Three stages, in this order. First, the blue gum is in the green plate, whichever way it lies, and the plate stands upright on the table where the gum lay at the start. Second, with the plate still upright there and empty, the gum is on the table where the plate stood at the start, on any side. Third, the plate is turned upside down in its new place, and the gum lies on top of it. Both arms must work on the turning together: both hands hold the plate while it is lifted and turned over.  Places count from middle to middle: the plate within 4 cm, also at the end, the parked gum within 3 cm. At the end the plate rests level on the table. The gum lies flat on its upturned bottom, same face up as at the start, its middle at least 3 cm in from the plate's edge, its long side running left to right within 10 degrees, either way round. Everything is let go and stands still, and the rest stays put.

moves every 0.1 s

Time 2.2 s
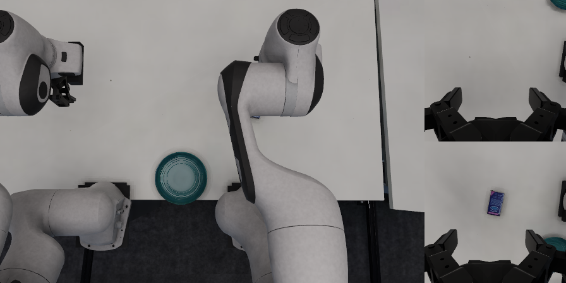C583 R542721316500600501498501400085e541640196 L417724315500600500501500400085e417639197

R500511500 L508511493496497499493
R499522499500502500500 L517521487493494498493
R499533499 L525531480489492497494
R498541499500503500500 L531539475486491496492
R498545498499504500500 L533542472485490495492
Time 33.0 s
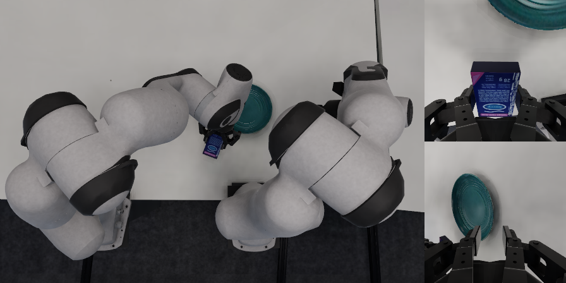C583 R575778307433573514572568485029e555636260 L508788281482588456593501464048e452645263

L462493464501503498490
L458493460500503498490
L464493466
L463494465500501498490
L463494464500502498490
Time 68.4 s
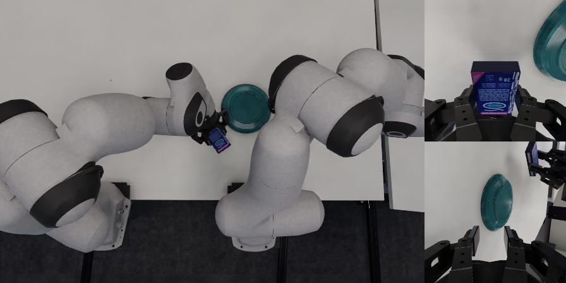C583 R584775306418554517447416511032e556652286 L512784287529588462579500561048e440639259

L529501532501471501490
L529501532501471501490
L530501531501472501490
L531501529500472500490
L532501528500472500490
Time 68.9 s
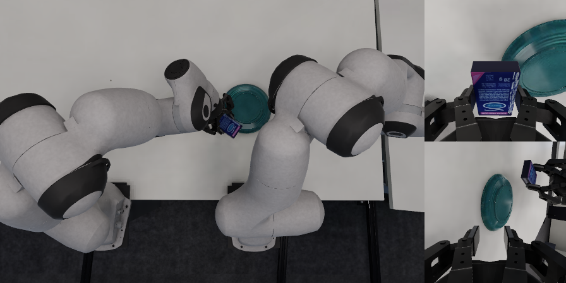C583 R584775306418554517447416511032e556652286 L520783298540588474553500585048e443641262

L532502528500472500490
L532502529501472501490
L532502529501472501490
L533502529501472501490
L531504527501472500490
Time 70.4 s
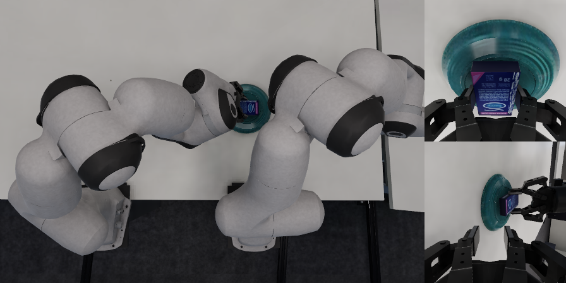C583 R584775306418554517447416511032e556652286 L535793313547588498500502600048e455652273

L505500507503500500523
L504500506503500500523
L504500506502500500517
L504501505502500500509
L503501503
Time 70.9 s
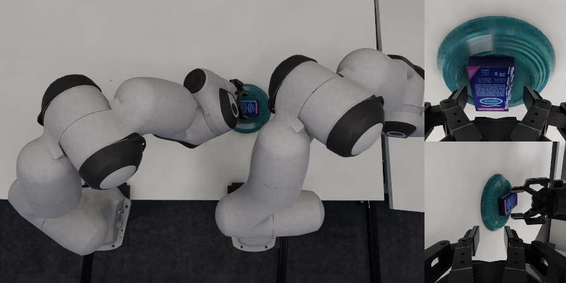C583 R584775306418554517447416511032e556652286 L536793315547588500500500600071e455653274

L502501502
hold
hold
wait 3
L499487499
L499474499
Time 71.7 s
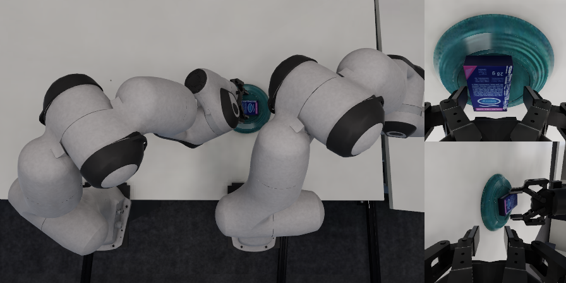C583 R584775306418554517447416511032e556652286 L537793315547588500500500600071e455653273

L499455499
L497438497
L493433493
L488433489497500501500
L485453487496500502500
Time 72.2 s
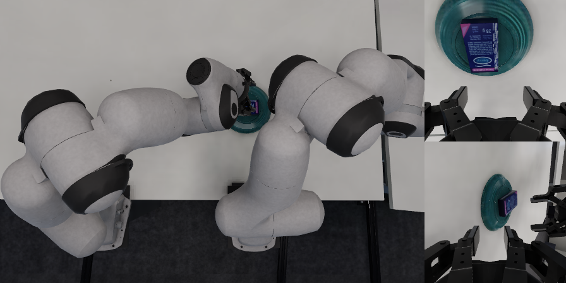C583 R584775306418554517447416511032e556652286 L541774318549587503500497600071e451645264

L483474486496500502500
L483491486496500503500
L484500487496500503500
L486502489496500503500
L488500490497500503500
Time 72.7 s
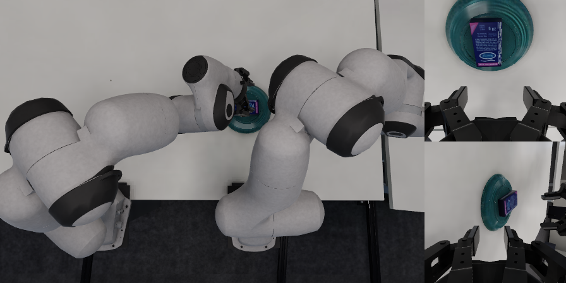C583 R584775306418554517447416511032e556652286 L538770316548588501500499600071e447642260

L491498492
L494496494
L497496496
L499497499
hold
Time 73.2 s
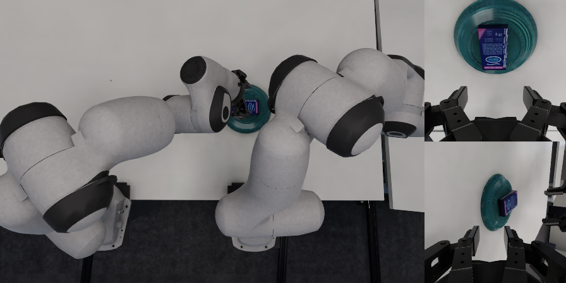C583 R584775306418554517447416511032e556652286 L536769315546589500500500600071e446640258

hold
L501502501
L501502501
L501502501
L501502501
L501502501
L501502501
L501502501
L501502501
L501502501
L502501501
L502501502
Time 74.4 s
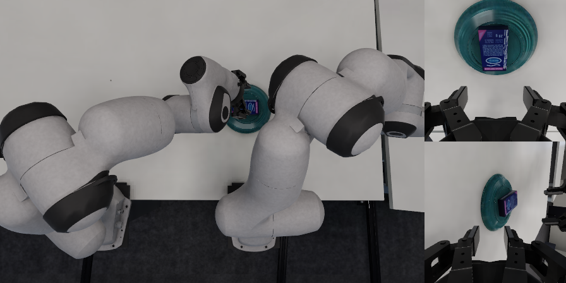C583 R584775306418554517447416511032e556652286 L536769314546589500500500600071e446640258

L502500502
L502499502
L502499502
L502499502
L502499502
L501500501
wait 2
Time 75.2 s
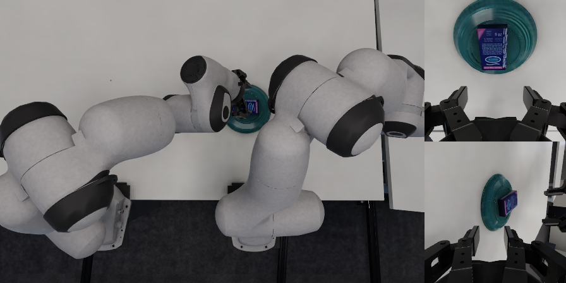C583 R584775306418554517447416511032e556652286 L537769315546589500500500600071e446640258

hold
hold
hold
hold
hold
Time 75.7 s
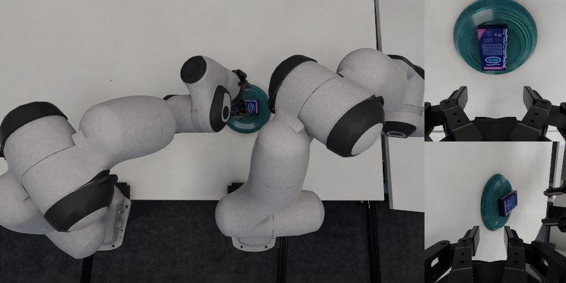C583 R584775306418554517447416511032e556652286 L536769315546589500500500600071e446640258

done
